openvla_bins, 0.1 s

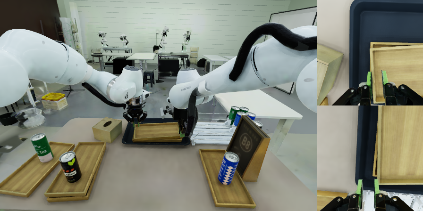R 125 150 787, 1 89 45, -11 -44 89, 21. L -132 110 851, -5 79 61, 99 -3 11, 22. Camera 558, 2 -90 -44

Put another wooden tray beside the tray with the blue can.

127 127 132 128 127 129 62 126 128 129 129 128 128 66
